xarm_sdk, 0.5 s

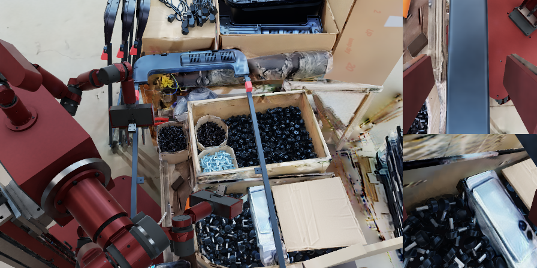R 388 -359 230, 79 -1 -62, 30 -87 40, 91. L 286 60 217, -31 -39 -87, -77 63 0, 53. Camera -24 -636 1367, 38 40 -84, 72 -69 0
right.set_servo_cartesian([388.2, -358.8, 229.6, 147.4, -42.8, 42.8])
right.set_gripper_position(845)
left.set_servo_cartesian([286.3, 59.7, 217.2, -179.8, -29.8, -129.3])
left.set_gripper_position(486)

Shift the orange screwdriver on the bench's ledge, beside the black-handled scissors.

right.set_servo_cartesian([388.3, -358.8, 229.7, 147.4, -42.8, 42.8])
left.set_servo_cartesian([300.5, 24.9, 267.6, -176.1, -26.7, -130.9])
left.set_gripper_position(540)
